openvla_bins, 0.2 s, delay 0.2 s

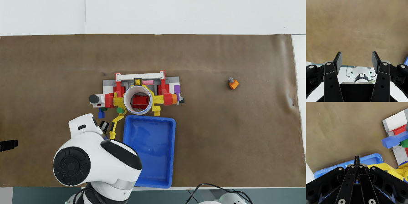R -197 130 638, -15 4 99, 38 -92 10, 0. L -480 139 539, 0 12 99, 100 -9 1, 58. Camera 858, 0 -12 -99

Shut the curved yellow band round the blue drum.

145 132 128 127 134 90 0 128 128 128 128 128 128 171
